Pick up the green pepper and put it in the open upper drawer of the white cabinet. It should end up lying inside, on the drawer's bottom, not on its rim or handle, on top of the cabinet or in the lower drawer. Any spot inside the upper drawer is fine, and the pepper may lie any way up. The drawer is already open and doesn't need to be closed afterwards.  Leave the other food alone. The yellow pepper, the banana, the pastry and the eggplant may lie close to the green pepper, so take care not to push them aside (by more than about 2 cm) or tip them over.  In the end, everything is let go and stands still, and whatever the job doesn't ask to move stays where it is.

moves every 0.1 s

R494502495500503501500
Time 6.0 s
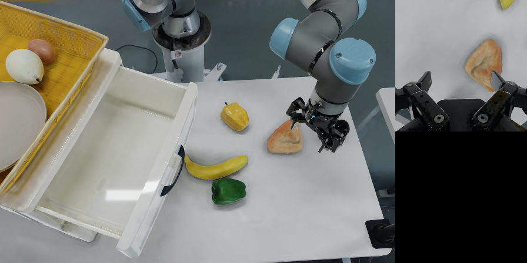C562 R570683339502600496564496423088

R478507483500512502500
R453514466500524505500
R426522449500537508500
R401529437500547510500
R416524449500539509500
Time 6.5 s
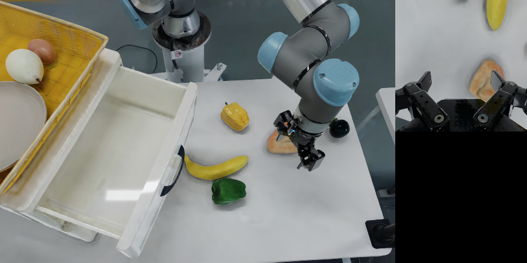C562 R555688329495600497541499409088

R406526448500543509500
R403526452499543510500
R403525456499542510500
R417521465499535508500
R441515477499524506500
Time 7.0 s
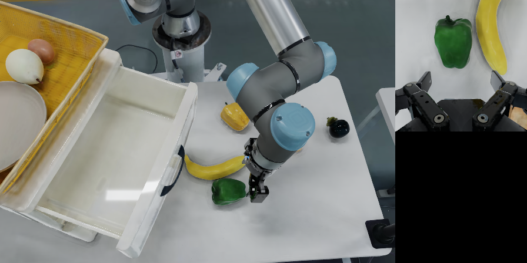C562 R527695315485599501500501400088

R464509487499515503500
R481505493500508502500
R491503496500504501500
R496502498
R498501499
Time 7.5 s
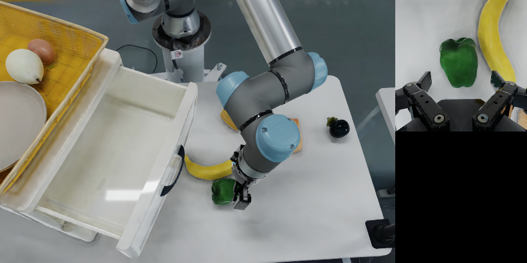C562 R521697313483599502490500400088

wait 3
R498506500
R497512500
R497515500
R497519501
R496522501
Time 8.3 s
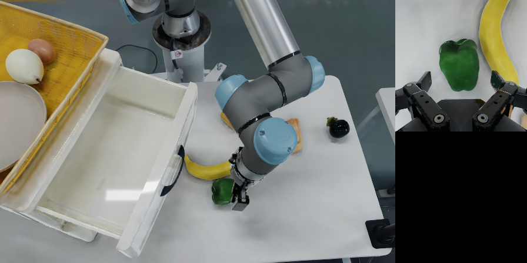C562 R520700312483598502490500401088

R496523501
R496524501
R496523501
R496521501
R497519501
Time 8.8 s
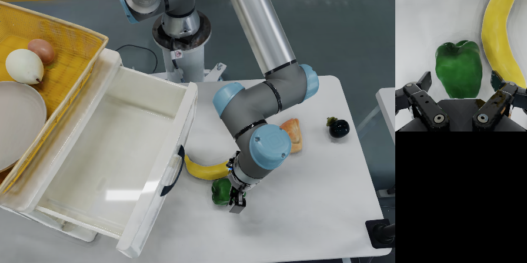C562 R519706313483598502490500401088

R497518501
R497515501
R498512500
R498509500
R499507500500500500460
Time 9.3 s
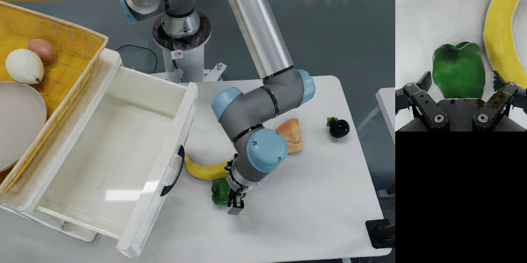C562 R518710313483598502490500401088

R499505501500500500460
R499504501500500500460
R500502501
R500502501500500500460
R500501501500500500460
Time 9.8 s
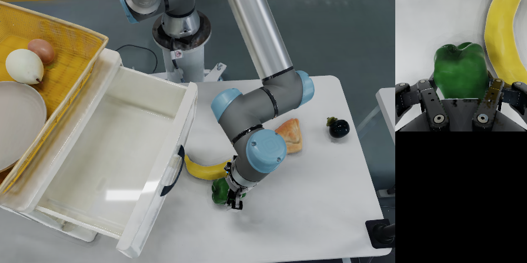C562 R518711312483598502490500401067

R501496501500500500460
R502490501500500500460
R503484501500500500460
R504478500
R505478499
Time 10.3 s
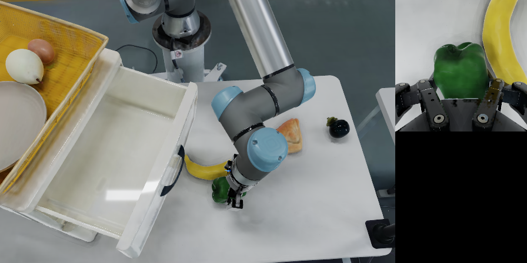C562 R518709313483598502490500401067

R504483499
R503488499
R502492500
R502495500
R501496500
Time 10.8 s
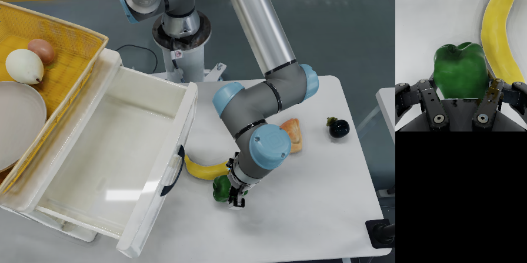C562 R519706313483598502490500401067

R501497500
R501497500
R501498500
hold
hold
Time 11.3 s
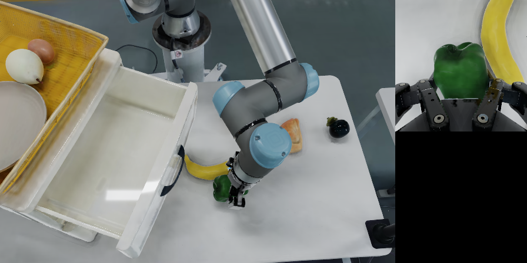C562 R519705313483598502490500401067

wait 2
R500495498
R498480494500501500490
R494456489500503500490
R489428484500505500490
R483400482500506500490
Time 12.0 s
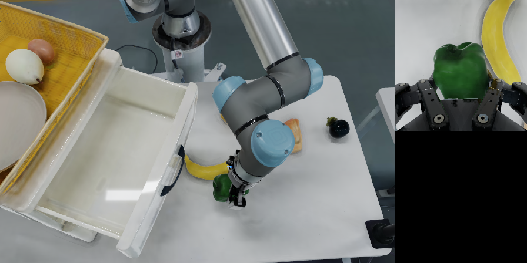C562 R518696310483598502488500401067

R476377485500508500490
R479399490500506500490
R474389496500507500490
R469383504500507500490
R465375511500508500490
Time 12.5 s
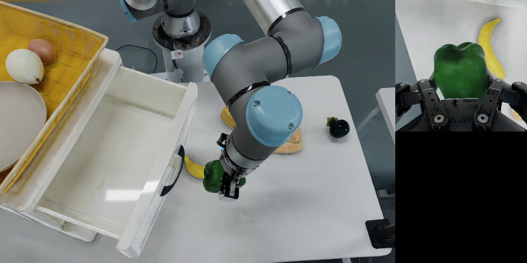C562 R511663308483598503481500402067

R471400511500506500490
R470405516500506500490
R473419518500505500490
R477434516500505500490
R483453512500503500490
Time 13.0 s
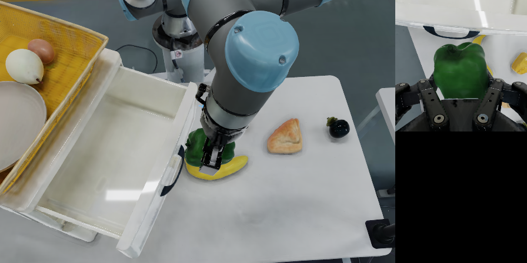C562 R503636312483598504476500403067

R489471508
R494485504
R497492502
R498496501
R499498500
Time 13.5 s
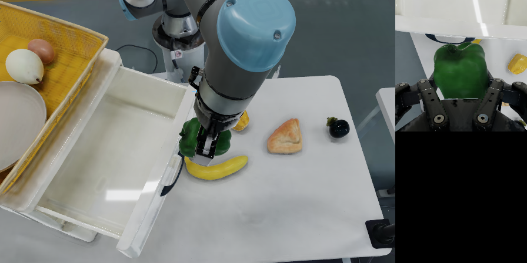C562 R501630313483598505475500403067

hold
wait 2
R475499505
R422498518500497500490
R373500536500494500490
R384500534500494500490
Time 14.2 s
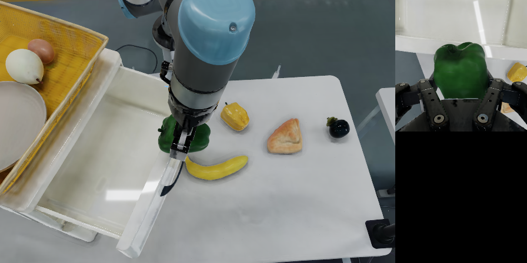C562 R487630317483599504477500403067

R389502538500494500490
R425502529500496500490
R453502520
R474502512
R487501506
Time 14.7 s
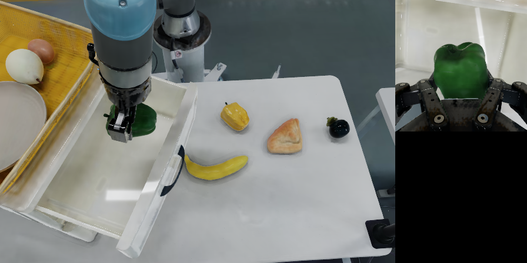C562 R465630325483599503481500402067

R493501503
R497501501
R498501501
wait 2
R497511498
R493538495500502500490
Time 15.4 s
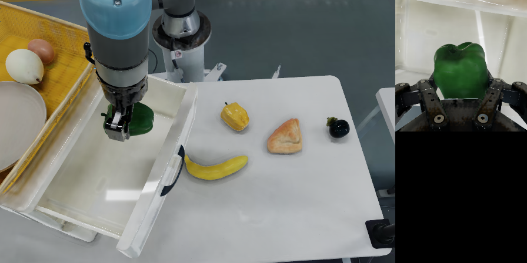C562 R464631325483599503481500402067

R487572493500504500490
R481602495500506500490
R478616500500507500490
R480604504500506500490
R485576506501504500490
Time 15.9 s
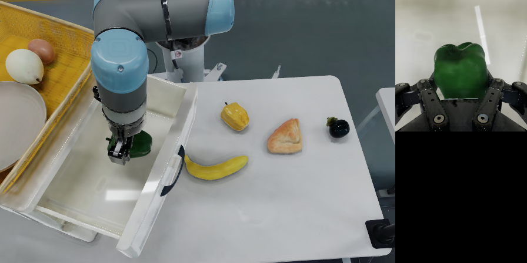C562 R459657324484599504476500403067

R490548505
R495526504
R497514502
R499508501
R499505500
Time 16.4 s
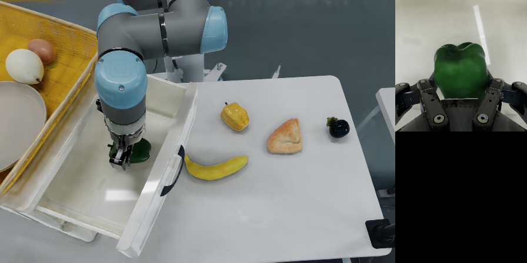C562 R457665325484599505474500403067

R500503500
R500503500
R500502500
R500502500
R500502500
R500502500
R500502500
R500502500
hold
R500502500
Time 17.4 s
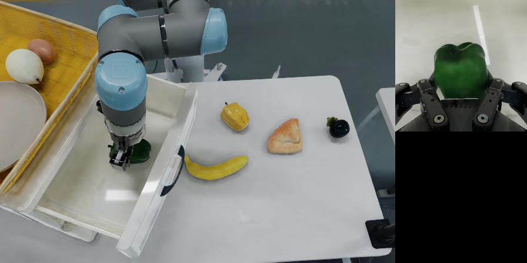C562 R457666325484599505474500403066

R500503500
R500503500
R500504500
R500504500
R500504500
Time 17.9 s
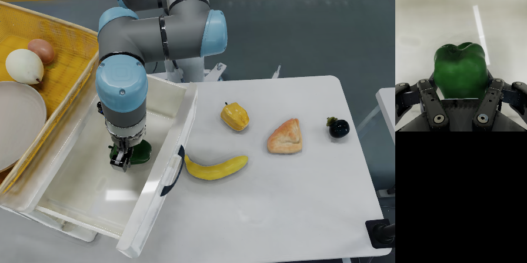C562 R457667325484599505474501403066

R500503500
R500502500499500500522
R500501501499500500522
R500500501499500500522
R500499501500500500522
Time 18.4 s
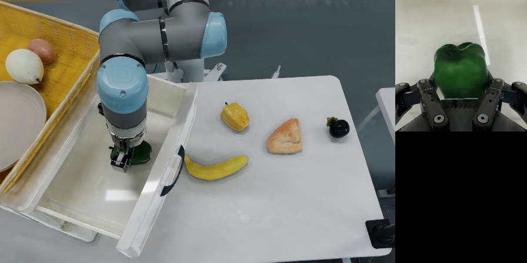C562 R457668325484599505474500403074

R500498500500500500522
R500498500500500500507
R500498500
R500498499
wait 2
R502489498
R506467495
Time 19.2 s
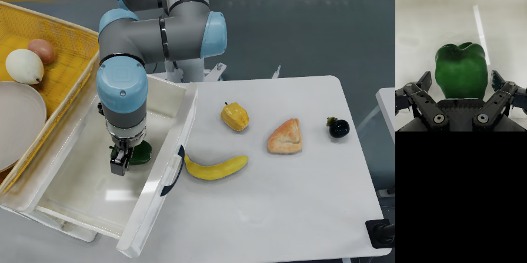C562 R457667325484599505474501403088

R511437492
R516411493
R518398496
R516408500
R511433502
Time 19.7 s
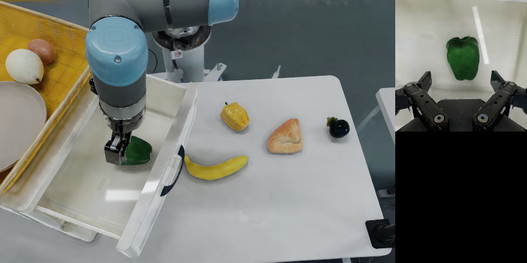C562 R461645323484598505474501403088

R507457503
R504476502
R502487501
R501494501
hold
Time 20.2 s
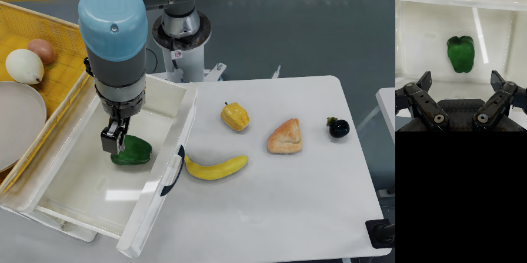C562 R462636323484599505474501403088

hold
R500504499
R500505499
R500505499
R500505499
R499505500
R499505500
R499505500
R499504500
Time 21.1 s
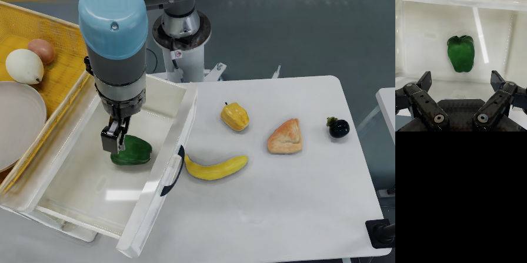C562 R462636323484599505474500403088

R499503500
R499503500
R499502500
hold
hold
